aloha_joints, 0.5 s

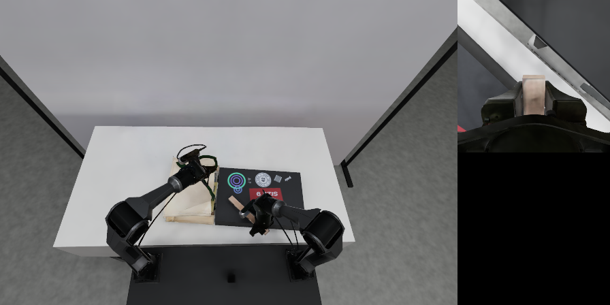R joints 37 95 -40 4 53 -4, 136 -167 113, -17 -13 -98, -67 74 2, 24. L joints -41 99 -71 24 50 -72, 344 103 225, 43 -1 -90, -29 95 -15, 12. Camera -120 10 1145, 53 -3 -85, -1 -100 3
[-0.720, 1.730, -1.244, 0.415, 0.868, -1.249, 0.12, 0.643, 1.664, -0.704, 0.067, 0.931, -0.072, 0.24]

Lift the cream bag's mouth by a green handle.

[-0.720, 1.730, -1.244, 0.415, 0.868, -1.249, 0.00, 0.619, 1.506, -0.576, 0.069, 0.887, 0.003, 0.00]
